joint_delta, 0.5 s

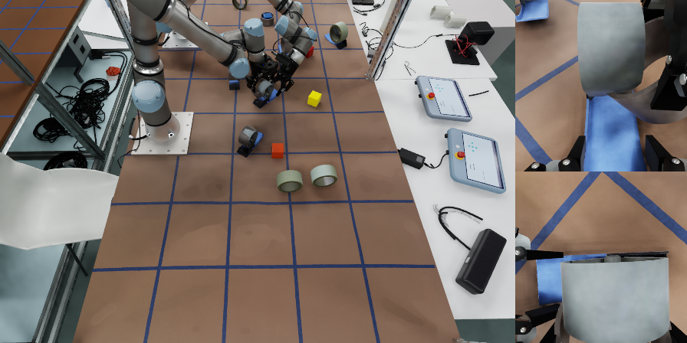R joints 104 -77 124 -143 -92 -298, 441 -133 55, 8 -2 -100, -74 -67 -5, 80. L joints -108 -139 -77 -82 48 129, 506 -118 14, -55 -52 -65, -69 72 0, 54. Camera 430 -1154 989, -1 50 -86, 100 0 -1

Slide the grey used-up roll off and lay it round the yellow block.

R531485503514497531460 L500500499499501500459
